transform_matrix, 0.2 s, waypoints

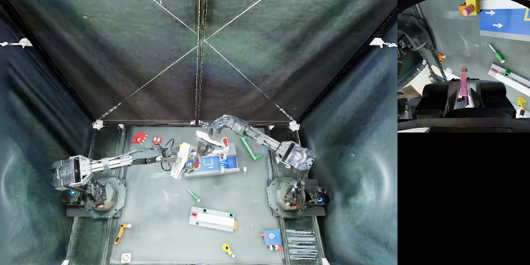R 146 -4 239, -51 52 -68, -11 -83 -55, 7. L 98 0 253, 3 -70 -72, -85 36 -39, 27. Camera -204 28 1219, 43 -3 -90, -1 -100 3
right matrix: 0.852 -0.111 -0.511 0.146 0.204 -0.830 0.520 -0.004 -0.482 -0.547 -0.684 0.239; gripper: 0.007
left matrix: -0.526 -0.850 0.030 0.098 -0.620 0.359 -0.698 0.000 0.582 -0.385 -0.716 0.253; gripper: 0.027

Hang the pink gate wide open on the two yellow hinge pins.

right matrix: 0.852 -0.111 -0.512 0.147 0.203 -0.830 0.519 -0.003 -0.483 -0.547 -0.684 0.239; gripper: 0.000
left matrix: -0.524 -0.852 0.027 0.096 -0.622 0.361 -0.695 0.007 0.582 -0.380 -0.719 0.259; gripper: 0.026
